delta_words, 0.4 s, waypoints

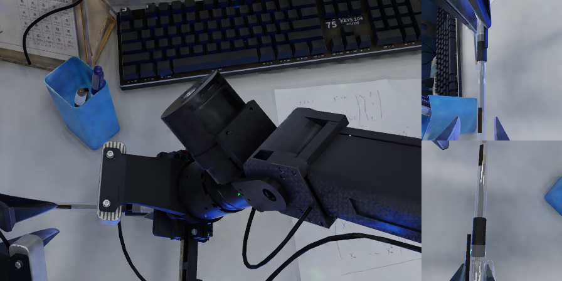R -95 617 293, -60 77 19, 5 -21 98, 15. L -208 602 274, 67 49 56, -4 78 -63, 26. Camera 715, -5 85 52, 100 6 0

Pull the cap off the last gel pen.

R left 2 up 2 tipleft 1 close 15 L right 7 down 4 away 6 tipaway 0 close 6
